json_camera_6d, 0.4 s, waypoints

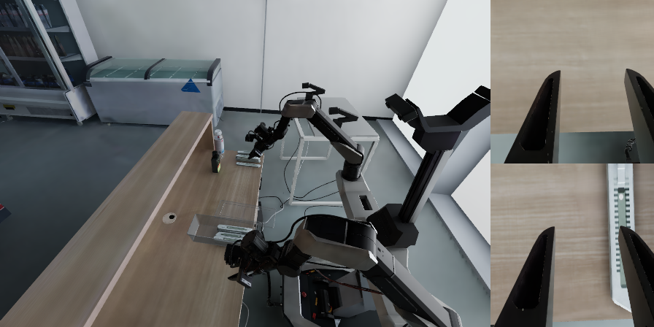R 27 -43 1272, -64 53 56, 19 -60 78, 32. L -44 356 721, -70 47 53, 17 -62 77, 33. Camera 864, 0 -78 -62
{"right": {"position": [0.027, -0.043, 1.272], "rotation": [-0.743, -0.605, -0.287, 0.186, -0.598, 0.779], "gripper": 0.032}, "left": {"position": [-0.044, 0.356, 0.721], "rotation": [-0.691, -0.629, -0.355, 0.166, -0.617, 0.769], "gripper": 0.033}}

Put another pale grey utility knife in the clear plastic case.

{"right": {"position": [0.033, -0.048, 1.313], "rotation": [-0.742, -0.604, -0.290, 0.188, -0.603, 0.775], "gripper": 0.035}, "left": {"position": [-0.044, 0.356, 0.721], "rotation": [-0.691, -0.630, -0.355, 0.167, -0.617, 0.769], "gripper": 0.034}}
